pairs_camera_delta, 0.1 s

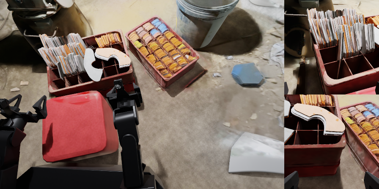R -70 -27 618, -12 -66 74, 98 -21 -2, 75. L -435 13 611, 6 -79 61, 100 4 -5, 99. Camera 931, -3 -32 -95

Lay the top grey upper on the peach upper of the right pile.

R: position x=-55 y=-36 z=+13 rotation rx=-4.4 ry=-1.6 rz=-6.1 grip=-12
